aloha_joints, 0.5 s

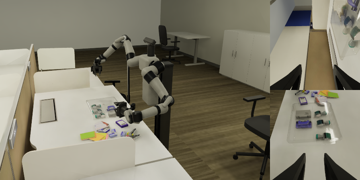R joints 9 133 -8 -113 88 -43 -76, 424 -286 237, 6 88 -48, 100 -6 1, 29. L joints 19 48 28 -104 -51 -84 11, 401 249 152, 37 -93 0, 0 1 -100, 48. Torso joints 669. Base. Camera 775 1768 845, -31 -89 -34, -95 32 0
[0.325, 0.843, 0.493, -1.819, -0.893, -1.471, 0.184, 0.54, 0.166, 2.322, -0.134, -1.974, 1.537, -0.753, -1.324, 0.32, 0.669, 0.000, 0.000, 0.000]

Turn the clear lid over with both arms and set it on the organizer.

done
